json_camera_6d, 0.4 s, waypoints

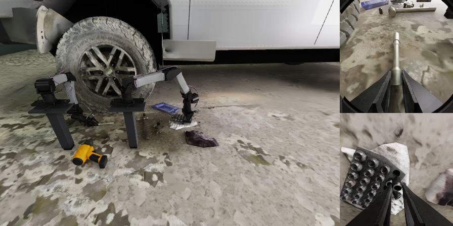R 157 51 1340, 12 82 57, 35 50 -79, 20. L -626 94 1348, 85 38 38, 15 51 -85, 22. Camera 789, 0 -86 -51
{"right": {"position": [0.157, 0.051, 1.340], "rotation": [0.931, -0.289, 0.224, 0.347, 0.500, -0.793], "gripper": 0.020}, "left": {"position": [-0.626, 0.094, 1.348], "rotation": [0.512, -0.774, -0.372, 0.154, 0.508, -0.847], "gripper": 0.022}}

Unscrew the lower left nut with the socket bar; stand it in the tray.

{"right": {"position": [0.163, 0.052, 1.345], "rotation": [0.931, -0.300, 0.207, 0.339, 0.507, -0.792], "gripper": 0.000}, "left": {"position": [-0.625, 0.099, 1.351], "rotation": [0.509, -0.778, -0.368, 0.154, 0.503, -0.850], "gripper": 0.000}}
